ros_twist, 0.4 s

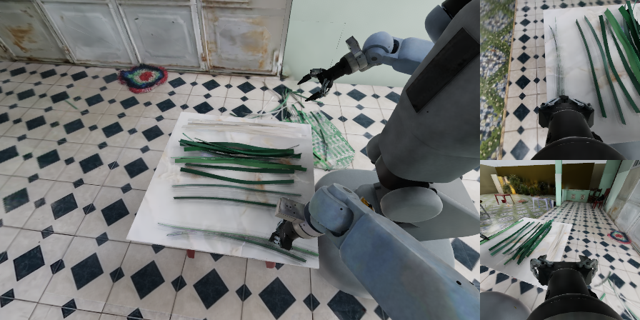R 302 -335 142, 79 21 -57, 27 -96 1, 103. L 383 226 14, 34 -4 -94, -12 -99 0, 2. Camera 448 457 722, 7 -59 -80, -99 -13 0

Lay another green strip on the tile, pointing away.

right_twist: {linear: {x: 0.000, y: 0.000, z: 0.000}, angular: {x: 0.00, y: 0.00, z: 0.00}}
right_gripper: {position: 0.103}
left_twist: {linear: {x: 0.000, y: 0.000, z: 0.009}, angular: {x: 0.01, y: -0.01, z: 0.00}}
left_gripper: {position: 0.000}
